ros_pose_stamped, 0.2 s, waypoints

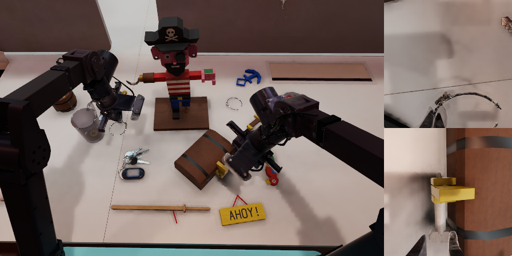R 280 -129 73, -1 38 -92, 64 71 29, 17. L 420 225 50, 3 -10 -99, -99 14 -4, 2. Camera -21 -14 690, 54 2 -84, 2 -100 -1
right_pose: {position: {x: 0.2802, y: -0.1294, z: 0.0733}, orientation: {x: -0.333, y: -0.922, z: -0.183, w: 0.069}}
right_gripper: {position: 0.0175}
left_pose: {position: {x: 0.4197, y: 0.2253, z: 0.0501}, orientation: {x: 0.655, y: -0.754, z: 0.046, w: 0.023}}
left_gripper: {position: 0.0018}

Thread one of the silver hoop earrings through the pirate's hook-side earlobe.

right_pose: {position: {x: 0.2804, y: -0.1293, z: 0.0732}, orientation: {x: -0.333, y: -0.922, z: -0.183, w: 0.069}}
right_gripper: {position: 0.0168}
left_pose: {position: {x: 0.4188, y: 0.2263, z: 0.0561}, orientation: {x: 0.656, y: -0.753, z: 0.047, w: 0.019}}
left_gripper: {position: 0.0000}
